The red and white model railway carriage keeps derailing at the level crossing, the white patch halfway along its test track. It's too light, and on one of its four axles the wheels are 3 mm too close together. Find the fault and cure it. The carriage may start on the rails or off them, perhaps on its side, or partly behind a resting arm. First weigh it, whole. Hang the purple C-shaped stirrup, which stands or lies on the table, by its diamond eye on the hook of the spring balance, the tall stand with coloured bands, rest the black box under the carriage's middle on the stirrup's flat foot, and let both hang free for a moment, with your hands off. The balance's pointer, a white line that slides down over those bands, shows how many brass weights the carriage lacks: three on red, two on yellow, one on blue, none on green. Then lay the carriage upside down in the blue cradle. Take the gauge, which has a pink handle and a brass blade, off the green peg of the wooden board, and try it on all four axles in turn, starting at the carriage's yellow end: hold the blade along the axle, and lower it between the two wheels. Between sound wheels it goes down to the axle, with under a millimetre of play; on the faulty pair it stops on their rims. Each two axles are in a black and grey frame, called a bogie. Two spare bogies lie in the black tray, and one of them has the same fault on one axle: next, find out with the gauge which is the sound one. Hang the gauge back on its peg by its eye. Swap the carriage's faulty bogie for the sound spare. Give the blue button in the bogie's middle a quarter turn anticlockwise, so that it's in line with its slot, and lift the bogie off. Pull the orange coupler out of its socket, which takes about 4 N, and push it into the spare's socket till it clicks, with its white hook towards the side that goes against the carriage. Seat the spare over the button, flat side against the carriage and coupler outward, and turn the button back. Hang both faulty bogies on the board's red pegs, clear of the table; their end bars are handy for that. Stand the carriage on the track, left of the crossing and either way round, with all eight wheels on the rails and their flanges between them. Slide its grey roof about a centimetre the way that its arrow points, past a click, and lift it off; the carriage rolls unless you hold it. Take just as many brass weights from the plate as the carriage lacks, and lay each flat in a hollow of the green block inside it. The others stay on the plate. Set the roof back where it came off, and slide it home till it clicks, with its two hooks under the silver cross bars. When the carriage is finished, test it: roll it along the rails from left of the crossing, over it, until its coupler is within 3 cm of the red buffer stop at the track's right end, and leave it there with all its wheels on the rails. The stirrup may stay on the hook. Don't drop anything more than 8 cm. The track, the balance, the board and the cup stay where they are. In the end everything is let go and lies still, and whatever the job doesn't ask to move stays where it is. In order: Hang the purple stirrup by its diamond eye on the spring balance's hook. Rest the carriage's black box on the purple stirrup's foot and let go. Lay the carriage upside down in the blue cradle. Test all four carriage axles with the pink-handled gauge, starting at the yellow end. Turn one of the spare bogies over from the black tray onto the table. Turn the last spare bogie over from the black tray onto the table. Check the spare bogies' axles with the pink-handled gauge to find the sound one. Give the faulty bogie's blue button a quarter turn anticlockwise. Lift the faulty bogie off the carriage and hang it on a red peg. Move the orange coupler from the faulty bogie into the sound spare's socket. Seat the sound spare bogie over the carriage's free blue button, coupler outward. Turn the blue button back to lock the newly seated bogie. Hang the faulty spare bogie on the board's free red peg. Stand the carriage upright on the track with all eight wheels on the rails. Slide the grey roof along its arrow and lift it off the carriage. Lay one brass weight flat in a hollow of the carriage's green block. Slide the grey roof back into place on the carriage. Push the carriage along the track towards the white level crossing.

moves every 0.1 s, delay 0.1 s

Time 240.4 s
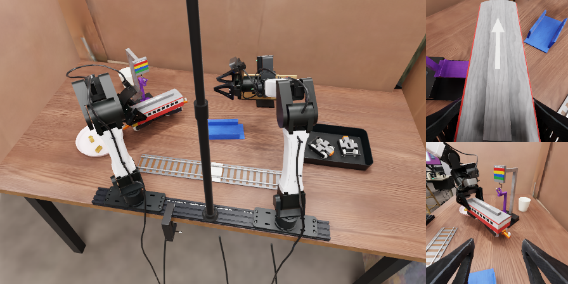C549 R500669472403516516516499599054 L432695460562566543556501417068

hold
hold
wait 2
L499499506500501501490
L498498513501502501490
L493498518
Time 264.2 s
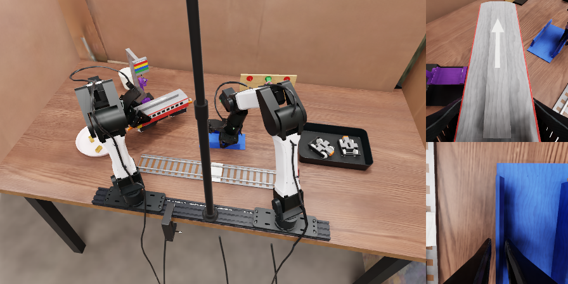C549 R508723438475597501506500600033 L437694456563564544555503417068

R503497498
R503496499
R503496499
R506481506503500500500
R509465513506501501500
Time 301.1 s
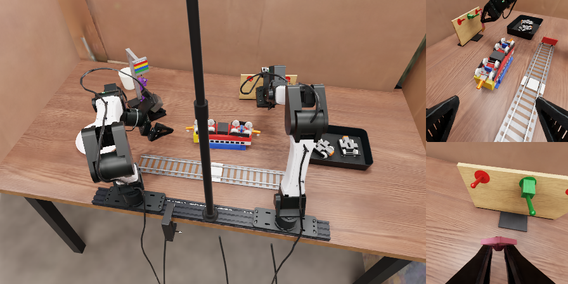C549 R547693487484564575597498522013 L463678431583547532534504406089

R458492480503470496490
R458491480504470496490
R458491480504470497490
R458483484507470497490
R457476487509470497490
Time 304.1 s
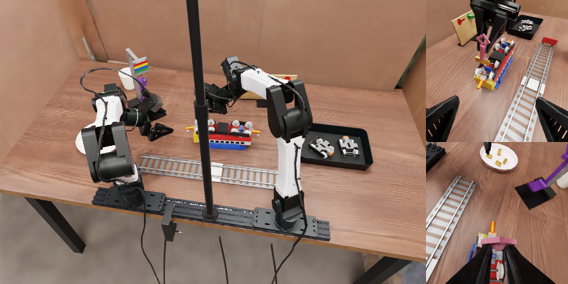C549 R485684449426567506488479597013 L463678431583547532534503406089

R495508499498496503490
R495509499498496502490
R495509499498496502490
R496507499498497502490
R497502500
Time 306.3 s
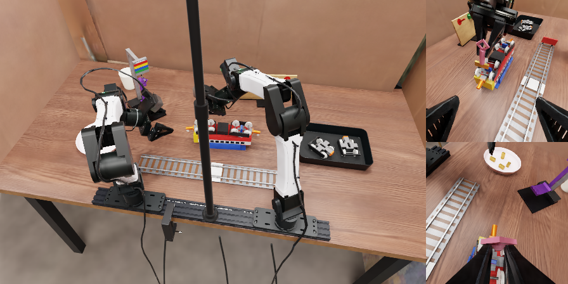C549 R483686449424565502485478596013 L463678431583547532534503406089

R500513497
R501517493496502499490
R502518491495502498490
R502516490495501498490
R502512492496501498490
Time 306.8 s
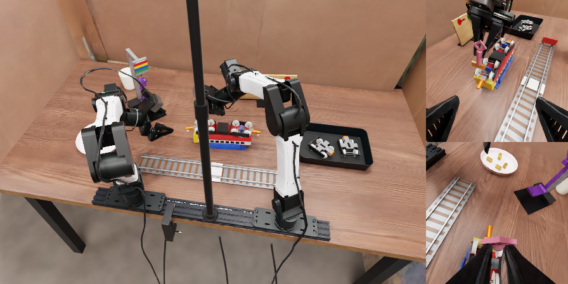C549 R483687450423564504485476596013 L463678431583547532534503406089

R502512492496501498490
R502512492496501498490
R502512492496501498490
R501508494497501499490
R501504498
hold
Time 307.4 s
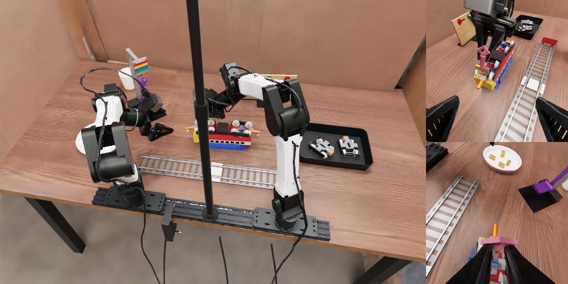C549 R483690448424565502486480597013 L463678431583547532534503406089

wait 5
R503499501499501500490
R506500502498502501490
R506500501496503502490
R506499501494504502490
R504497501492506503490
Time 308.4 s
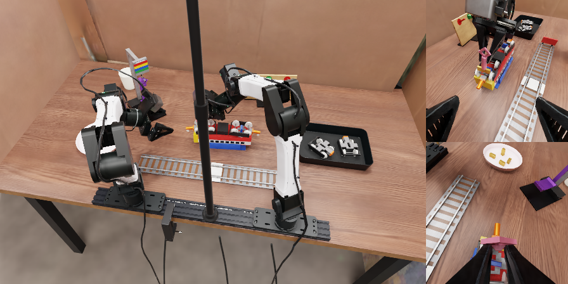C549 R483691448424565502487483598013 L463678431583547532534503406089

R504496502491507503490
R503497502490508503490
R502497503490508504490
R502499502491508504490
R503501502492507504490
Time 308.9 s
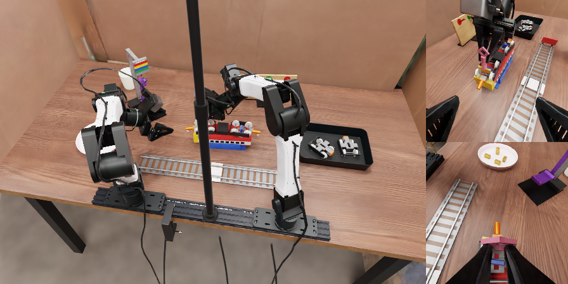C549 R484691449424564503497492600013 L463678431583547532534503406089

R503501502493506503490
R502500502495504503490
R500499500497502503490
R499499498498500502490
R499498498
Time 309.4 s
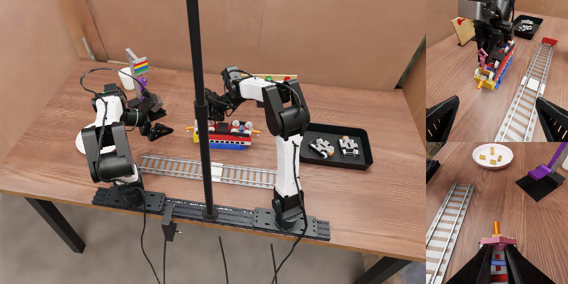C549 R484692449423564504502496600013 L463678431583547532534503406089

R501497500
R501497500
R501497500
R501497500
R501497500
R500497499
R500498499
hold
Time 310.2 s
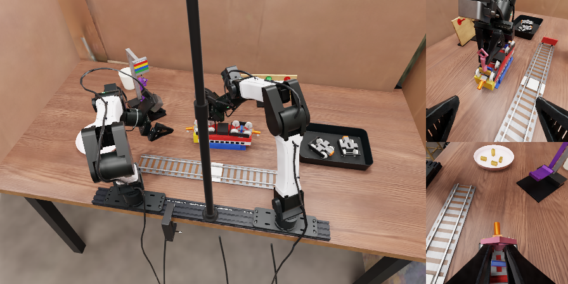C549 R483692449422563503501497600013 L463678431583547532534503406089

hold
hold
hold
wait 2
R497498503501499499490
R494496505502498497490
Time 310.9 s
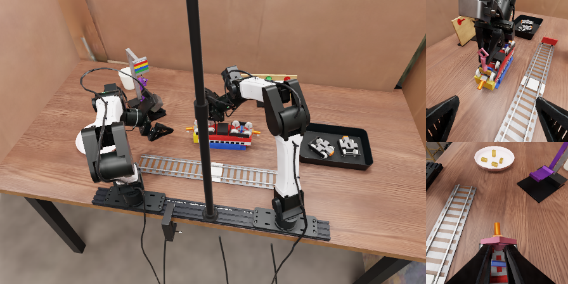C549 R484692448422563502501498600013 L463678431583547532534503406089

R494497507502497496490
R494500509503497496490
R496505505502497497490
R498509500500498498490
R498500503502498498490
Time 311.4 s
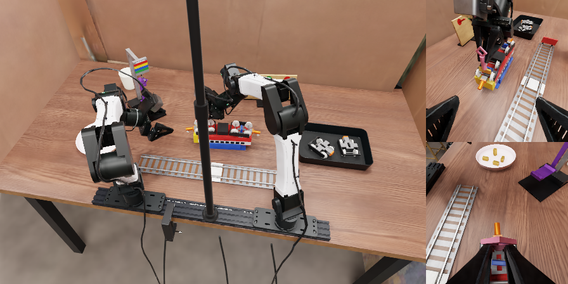C549 R484691449424564500500501600013 L463678431583547532534503406089

R498490507504498499490
R497485508505497500490
R497484508505497500490
R497481506504497500490
R497477506504497500490
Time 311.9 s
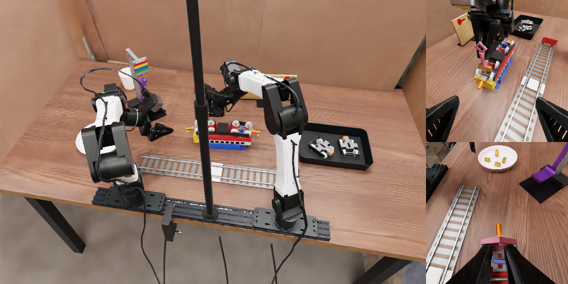C549 R484687448425566497498502600013 L463678431583547532534503406089

R507478507505497500490
R517483508505497500490
R515489508505497501490
R515494508506497501490
R512499504505497501490
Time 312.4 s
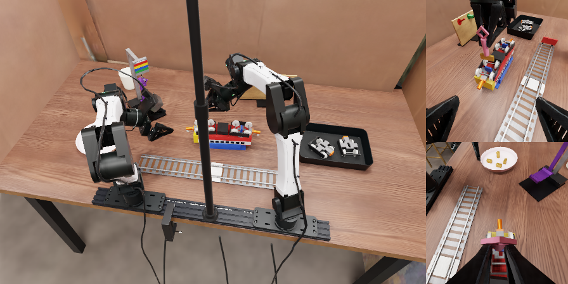C549 R490682450425566497498502600013 L463678431583547532534503406089

R512502501503497500490
R511503499502497500490
R511504499502497500490
R507504499502497500490
R504506499502497500490
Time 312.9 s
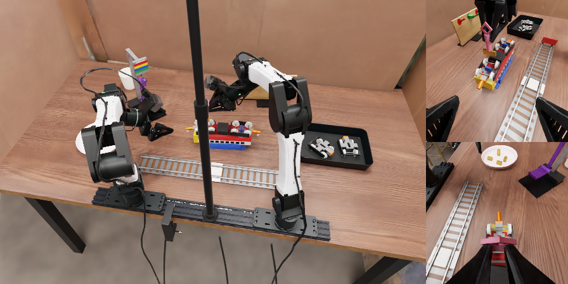C549 R494682449425566496496502600013 L463678431583547532534503406089

R503509500
R503511500
R504514500
R502513500
R501511500
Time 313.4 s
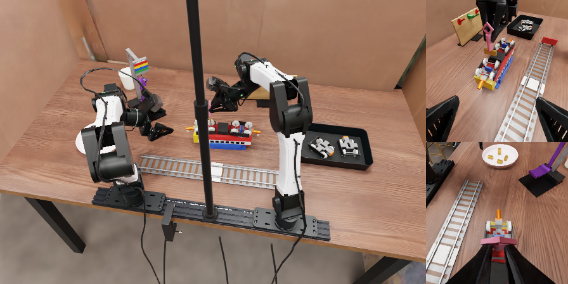C549 R495683449425566496495500600013 L463678431583547532534503406089

R500510500
R500510500
R500510499
R500508499
R500506500
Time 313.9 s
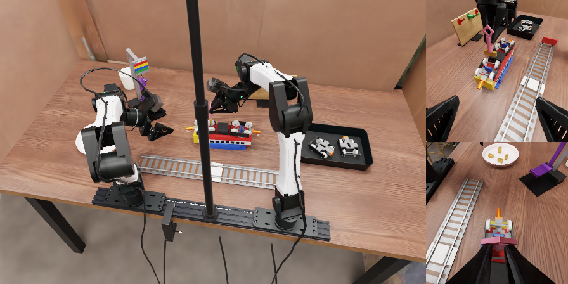C549 R495685449425566495494500600013 L463678431583547532534503406089

R500503500
hold
hold
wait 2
R500502501500502500490
R501505502
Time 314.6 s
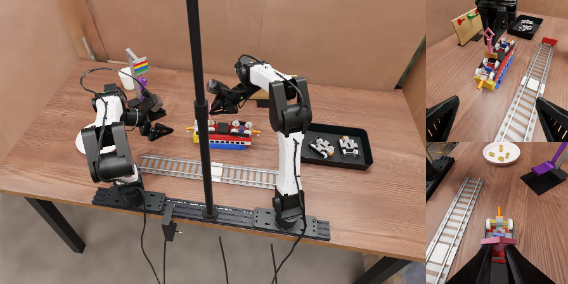C549 R495686450425566496494499600013 L463678431583547532534503406089

R501506500499503501490
R501504500499503501490
R501503499498503501490
hold
R501497500
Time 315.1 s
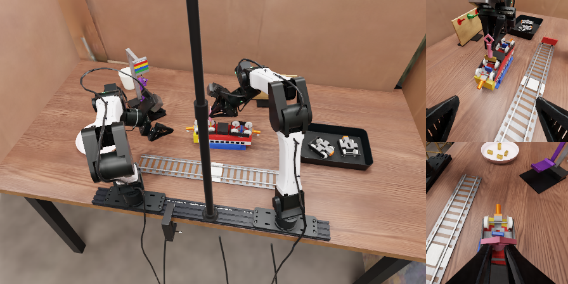C549 R495690450424565496494499600013 L463678431583547532534503406089

R502497500
R502497500
R501497500
R501497500
R501497500
R501497499
R501497499
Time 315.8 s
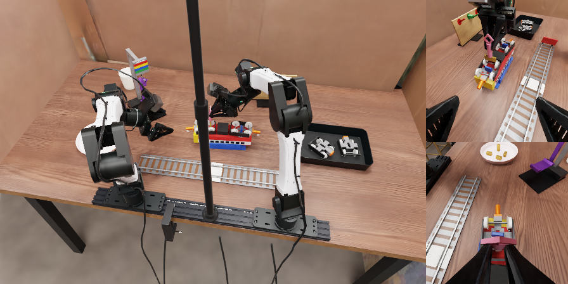C549 R495690450424565497496500600013 L463678431583547532534503406089

R501497499
R501497500
R501497500
R500497500
R500497501
R500498501
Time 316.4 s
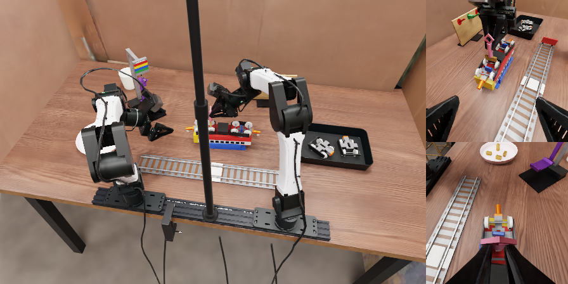C549 R495689450424565497497501600013 L463678431583547532534503406089

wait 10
R500500500
R500502500501499500490
R500503500
R500504500501498500490
R500504500
R500503500
R500503500
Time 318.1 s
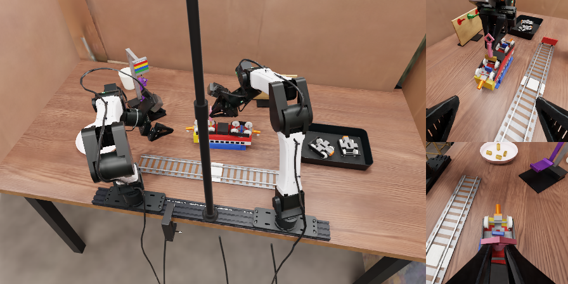C549 R496689450424565497496500600013 L463678430583547532534503406089

R500503501
R500490503501499500490
R499477505503499500490
R503471507505499501490
R508473505506500500490
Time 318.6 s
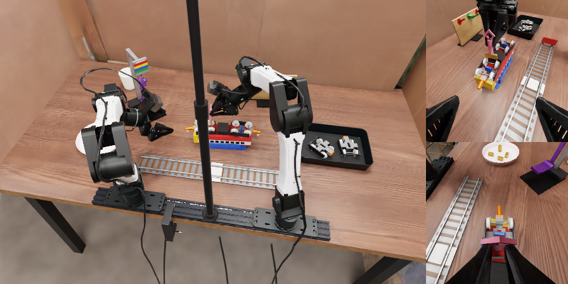C549 R496685450424565496494499600013 L463678430583547532534503406089

R521488499507502500490
R531497496509504499490
R525502494506503499490
R526507493505503498490
R527508494506503499490
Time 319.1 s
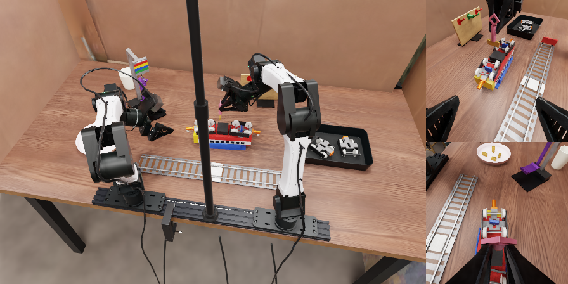C549 R505682450425565505499491600013 L463678430583547532534503406089

R523506493505502499490
R522503495506502499490
R518503496506502499490
R516504494505502499490
R514503495503501499490
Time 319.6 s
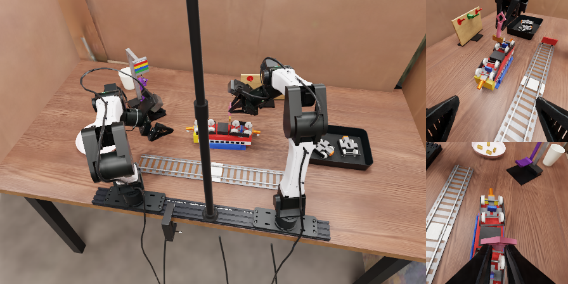C549 R514683449425565513503484599013 L463678430583547532534503406089

R512503495502501499490
R508504496
R505507494501500500490
R504509494
R505511494
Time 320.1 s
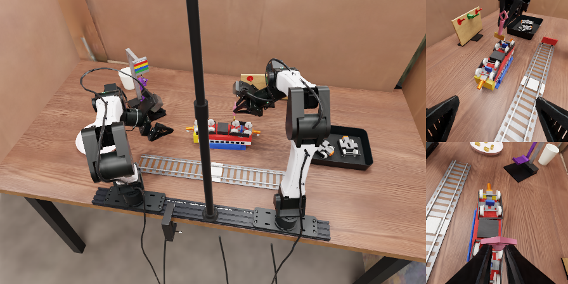C549 R518683449426565516504480598013 L463678430583547532534503406089

R505511495
R503508495
R501505495
R499504496
R499503496
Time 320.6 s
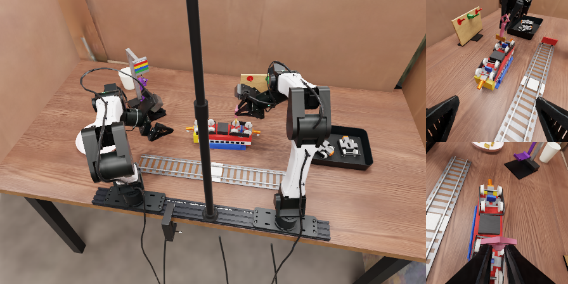C549 R519685449426565517504479598013 L463678430583547532534503406089

R499503496
R499503496
R499502497
R499500498
hold
